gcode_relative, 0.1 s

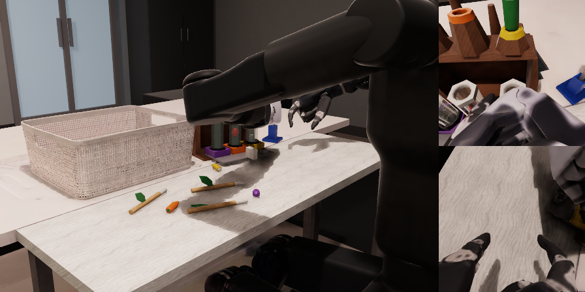R 420 -226 81, -25 63 -74, 93 36 0, 52, tips 6 86 172, 7 156 180, -12 101 122, -23 102 122, -37 101 124. L 522 -131 93, 84 -13 -52, -18 -98 -5, 42, tips 29 103 164, 31 167 168, 30 111 106, 50 114 101, 65 118 97. Camera -250 746 357, 69 -67 -28, -70 -72 0

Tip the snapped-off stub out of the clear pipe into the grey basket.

T1 G91 G1 X0.0 Y0.0 Z0.0 A0.0 B0.0 C0.0 S58.5
T2 G91 G1 X1.0 Y-0.1 Z1.3 A-0.3 B-0.1 C-0.1 S0.0
T2 M100 (thumb) -0.1 4.7 -0.8
T2 M100 (index) 0.1 -7.2 -0.9
